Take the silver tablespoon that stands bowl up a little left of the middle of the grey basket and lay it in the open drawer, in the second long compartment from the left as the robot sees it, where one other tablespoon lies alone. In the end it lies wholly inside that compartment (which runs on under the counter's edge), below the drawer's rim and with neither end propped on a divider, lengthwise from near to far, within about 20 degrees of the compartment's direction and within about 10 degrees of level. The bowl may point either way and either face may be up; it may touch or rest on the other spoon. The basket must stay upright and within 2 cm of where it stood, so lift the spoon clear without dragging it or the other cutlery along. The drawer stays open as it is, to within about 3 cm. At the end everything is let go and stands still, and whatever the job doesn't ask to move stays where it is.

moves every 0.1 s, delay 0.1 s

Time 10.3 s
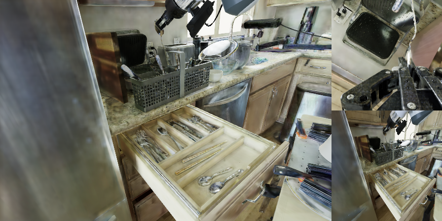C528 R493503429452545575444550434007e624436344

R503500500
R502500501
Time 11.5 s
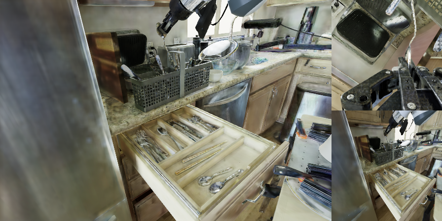C528 R495506422447548570460559430007e627436340

R518517449511473476493
R518521448511471475493
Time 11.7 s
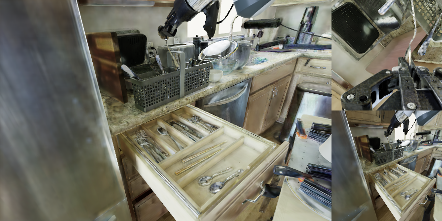C528 R497508416444551565477566428007e630436337

R519524448511471474493
R518528451511470473493
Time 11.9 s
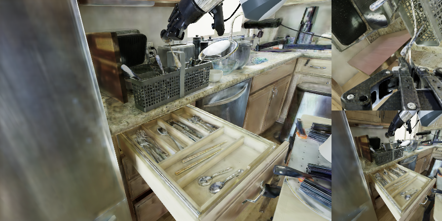C528 R499511408441555559497572430007e633436334

R517531452511470473493
R515535454511469473493
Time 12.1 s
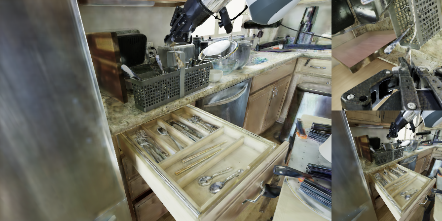C528 R502514401441560554518575436007e638436334

R515538456511469473493
R515542459511470472493
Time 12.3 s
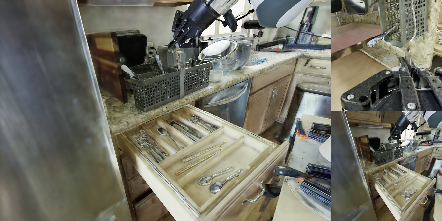C528 R504519394440565547537574445007e642436337

R514544461512470471493
R513547463512469471493
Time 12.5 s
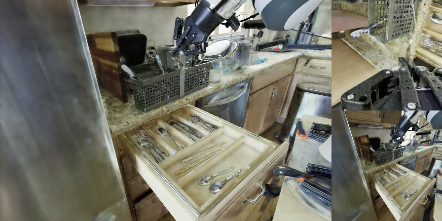C528 R506524389442570542555571456007e644436340

R512550465511469471493
R510554469511469470493
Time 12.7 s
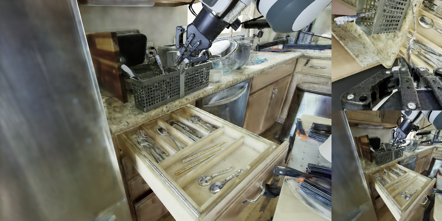C528 R509530384446575538570565470007e646436343

R507558471511468470493
R504563474511468469493
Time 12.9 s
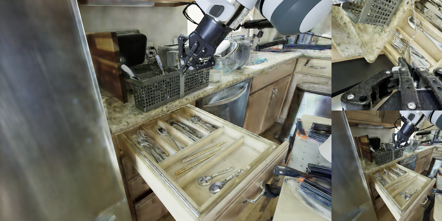C528 R512536379451580535581556486007e646435345

R502566476511468469493
R501569479511468469493
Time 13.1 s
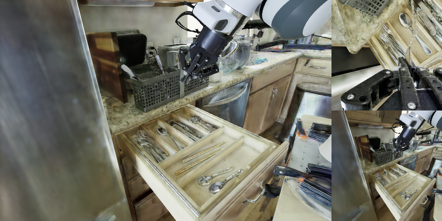C528 R514543376457584532589545503007e643435347

R499570481511468469493
R497571484511469469493
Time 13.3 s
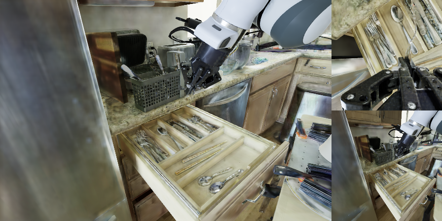C528 R516552372464588531593531520007e638435349

R495573487512469469493
R493572490511470470493
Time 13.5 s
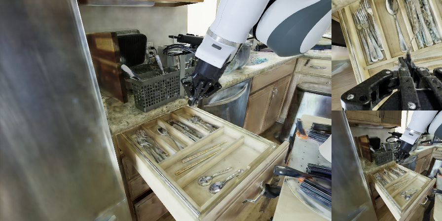C528 R518561370472591530592516536007e631435350

R492570492511471472493
R490562494511475476493
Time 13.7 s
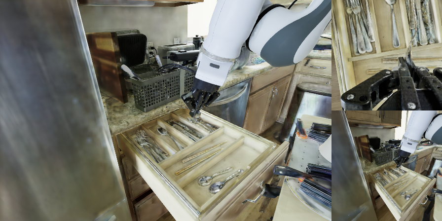C528 R519570369480593531587502549007e622437351

R490555496511478479493
R489542498509482484493
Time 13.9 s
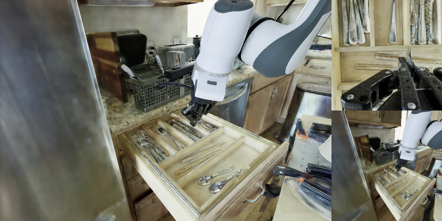C528 R520578368487594532580491559007e614439352

R489533499508486488493
R490522501506490492493
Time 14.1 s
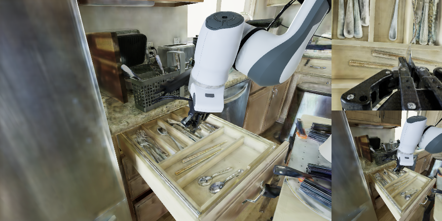C528 R520583367491594533575484564007e608440352

R491515501506493495493
R492511501505495496493
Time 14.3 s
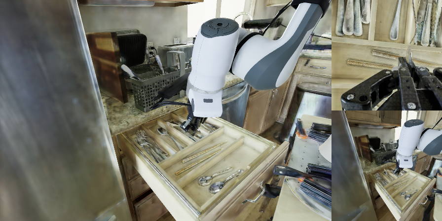C528 R519585367492594534572482567007e606441352

R492509501505495497493
R493509500505496497493
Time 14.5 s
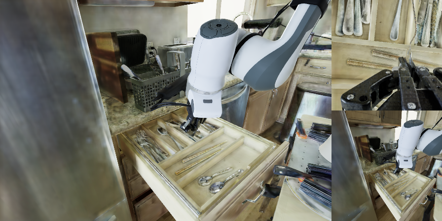C528 R519585367492594534572482567007e605442352

R493510500505496497493
R493510500505496497493
R493510500505496497493
R493510500505496497493
R493510500505496497493
R493510499504497498493
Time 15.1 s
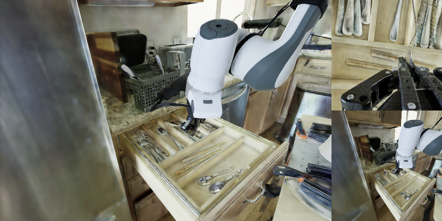C528 R519585367492593536570480568007e605442352

R495509499
R497507500
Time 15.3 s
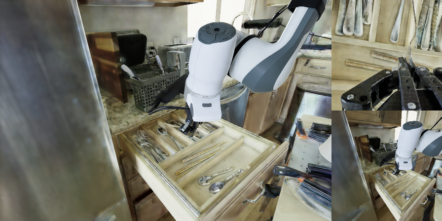C528 R518587367493593537568478569007e603443352

R499503501
hold
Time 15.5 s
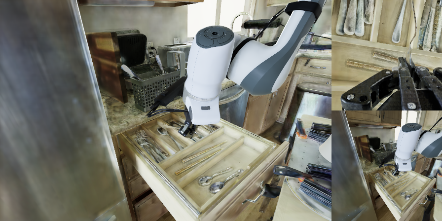C528 R517588367493592537568477570007e602443352

hold
hold
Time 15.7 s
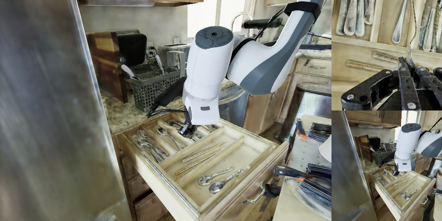C528 R517588367493592537568477570007e602443352

hold
hold
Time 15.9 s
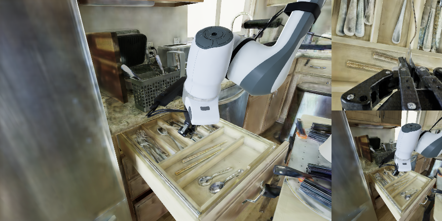C528 R517588367493592538568477569007e602443352

hold
hold
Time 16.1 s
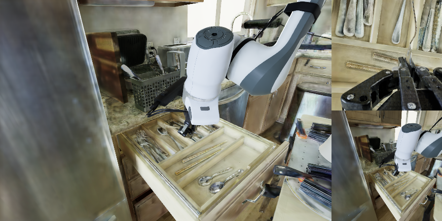C528 R517588367493592538569477569007e602443352

hold
hold
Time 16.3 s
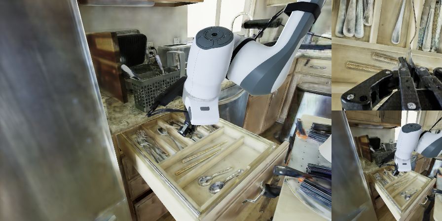C528 R517588367493592538569477569007e602443352

R499503502
R497505505501500500493
R492512512503500501493
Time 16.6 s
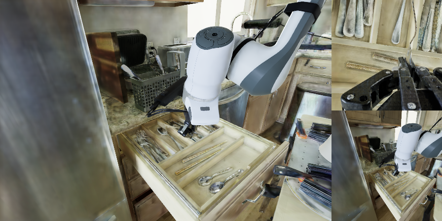C528 R517588367493592538569477569007e601443352

R486519519505500502493
R481526526506500502493
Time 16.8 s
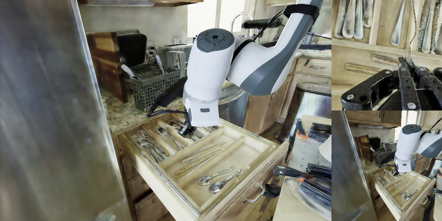C528 R517589368492591540569476568007e600444352

R478531529506500502493
R476534528507500503493
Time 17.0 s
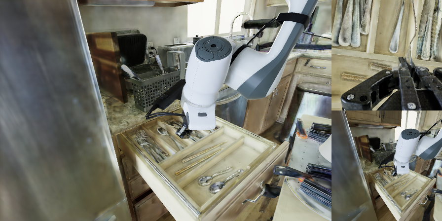C528 R515592372491589544569474567007e597446353

R476534525507499503493
R478532520506499503493
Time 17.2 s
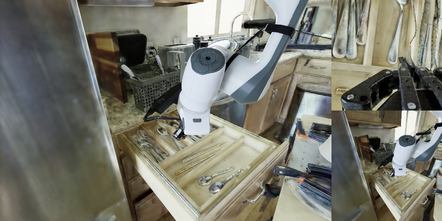C528 R512596377490587548570472566007e592449354

R481530516506499503493
R485525511505499503493
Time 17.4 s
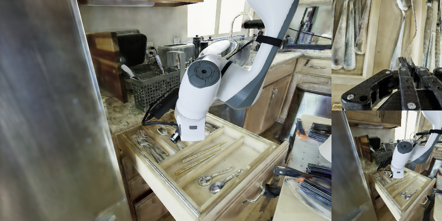C528 R509600380488585551570470565007e587453354

R488521508504499503493
R492514505
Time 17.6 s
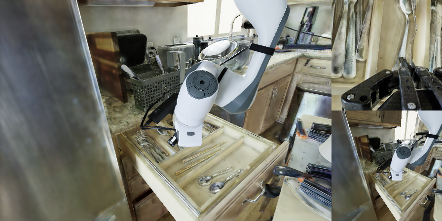C528 R507604382487583554570469564007e583456353

R495509504
R497504504
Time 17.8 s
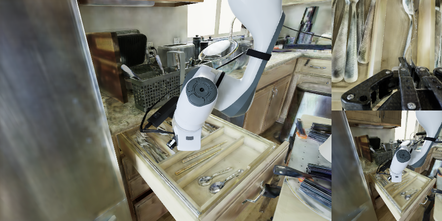C528 R506607382486582555570469564007e581458353

R498502503
R499501503
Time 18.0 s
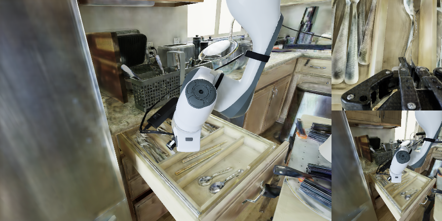C528 R506607382486582555570469564007e580458353

R499501502
R499501502
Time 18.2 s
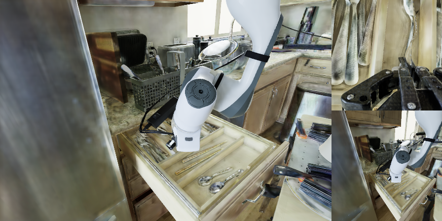C528 R506607383485582555570469564007e580459353

R500502502
R500502502
R500502502
R500502501
R500502501
R500502501
hold
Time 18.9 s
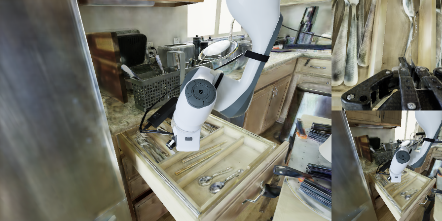C528 R506607383485582556570469564007e580459353

hold
R500501500500500500514
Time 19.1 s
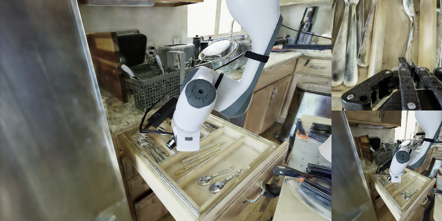C528 R506607383485582555570469564007e580459353

R500500500500500500512
R499500499500500500512
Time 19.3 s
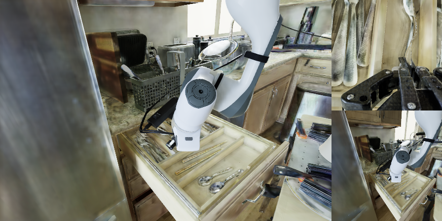C528 R506607383485582555570469564011e580459353

hold
hold
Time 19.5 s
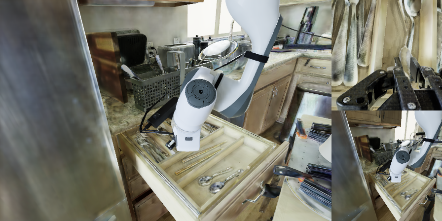C528 R505607383485582555570470564019e580459353

hold
hold
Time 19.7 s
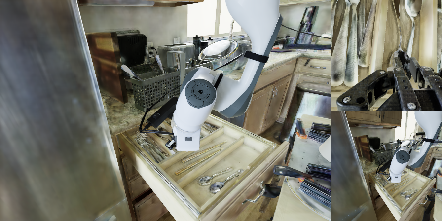C528 R505607383485582555570470564019e580459353

hold
hold
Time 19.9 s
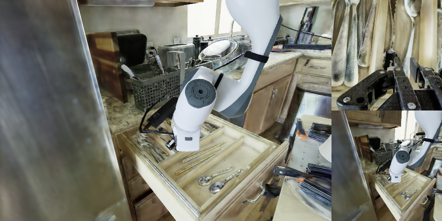C528 R505607383485582555570470564019e580459353

hold
hold
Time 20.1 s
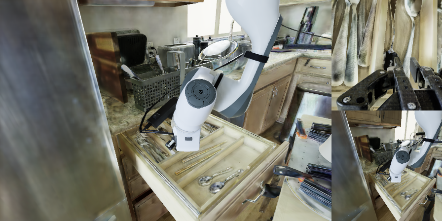C528 R505607383485582555570470564019e580459353

R500496499
R500491498
R500479494500500500505
R501467491500500500505
R504450487500501500529
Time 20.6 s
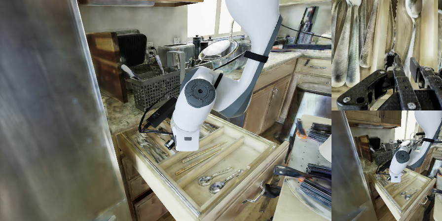C528 R504607383484582555570470565021e580458352

R508436485500501499524
R515429483500501498540
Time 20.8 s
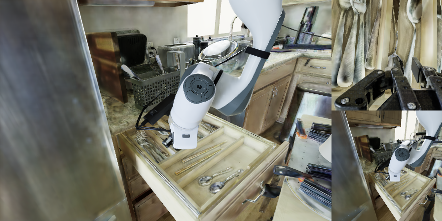C528 R502602381483582555571471564031e583456352

R522428482499500497539
R526440485499500497540
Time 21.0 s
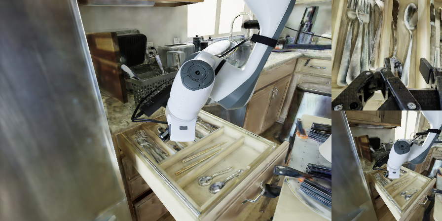C528 R500593379483581556571471564054e588452351

R527454489499500496527
R525472493499501496514
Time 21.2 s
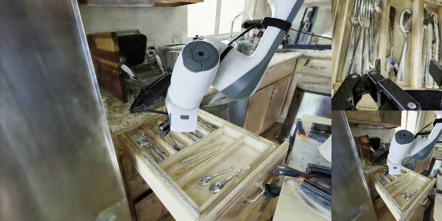C528 R501584377482581556571472564080e594448351

R523485496499501496500
R520492497499501496500
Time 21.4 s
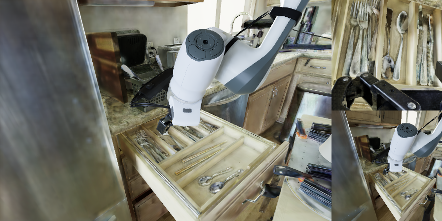C528 R502580376482581556571472564088e597446351

R519494498499501496500
R517494498499501496500
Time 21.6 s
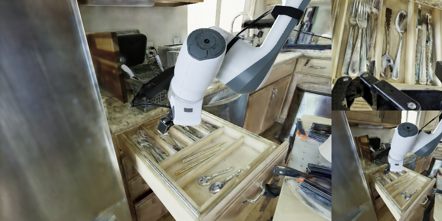C528 R503580376482581556571471564088e597446351

R516493498499501496500
R516493497499500496500
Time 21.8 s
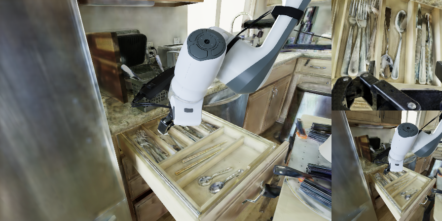C528 R503580376483581556571471564088e597446351

R516493497499500497500
R516493497499500497500
R516493497499500497500
R515493497499500497500
R515492497499500497500
R514492498499501497500
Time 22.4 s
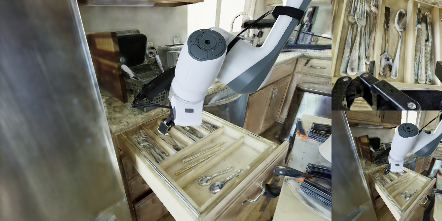C528 R504581376483581556571471564088e598445350

R513492498
R512492499
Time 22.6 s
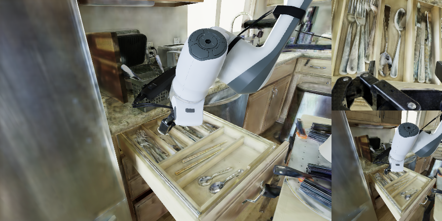C528 R504580376483581556571471564088e598445350

R511493498
R511493499
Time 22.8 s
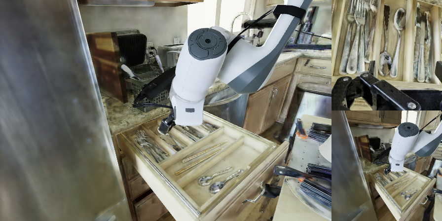C528 R504580376483581556571471564088e598445350

R511493499
R511493499
R511493499
R511493499
R510493499
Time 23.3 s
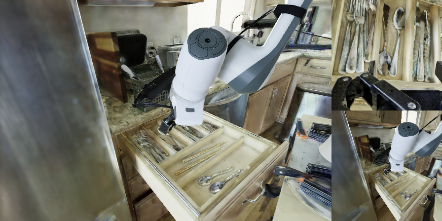C528 R505580376484582556571470564088e598445350

R507494499
R504497500
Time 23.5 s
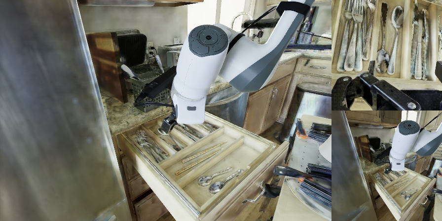C528 R506579375485582555571470564088e600444350

R502499500
hold
